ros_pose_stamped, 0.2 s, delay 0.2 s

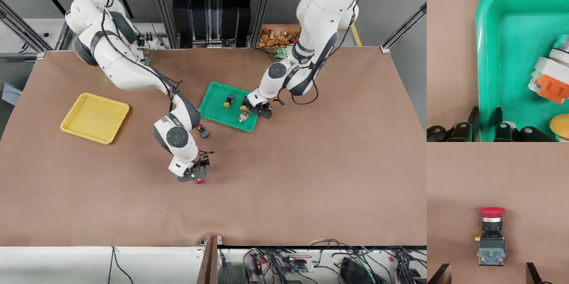R 656 -74 84, 8 6 -100, 23 -97 -4, 74. L 327 262 27, 0 -1 -100, -35 -94 1, 16. Camera 828 26 939, -34 -2 -94, 0 100 -2
right_pose: {position: {x: 0.6565, y: -0.0735, z: 0.0837}, orientation: {x: -0.992, y: -0.114, z: -0.043, w: 0.024}}
right_gripper: {position: 0.0741}
left_pose: {position: {x: 0.3270, y: 0.2617, z: 0.0274}, orientation: {x: 0.984, y: -0.179, z: 0.000, w: 0.003}}
left_gripper: {position: 0.0158}

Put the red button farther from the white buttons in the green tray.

right_pose: {position: {x: 0.6613, y: -0.0737, z: 0.0707}, orientation: {x: -0.993, y: -0.106, z: -0.047, w: 0.028}}
right_gripper: {position: 0.0739}
left_pose: {position: {x: 0.3217, y: 0.2650, z: 0.0263}, orientation: {x: 0.983, y: -0.182, z: -0.002, w: 0.002}}
left_gripper: {position: 0.0004}
